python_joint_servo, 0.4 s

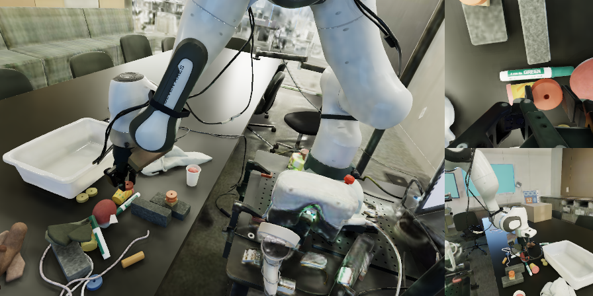R joints 26 36 -9 -122 6 163 28, 552 160 106, 9 -2 -100, 25 97 0, 34. Camera 181 675 644, 16 -84 -52, -95 -28 16
arm.servo_j([0.460, 0.636, -0.149, -2.138, 0.096, 2.837, 0.486])
arm.gripper.move(0.034)

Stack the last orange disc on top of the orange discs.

arm.servo_j([0.504, 0.505, -0.189, -2.380, 0.109, 2.945, 0.548])
arm.gripper.move(0.000)
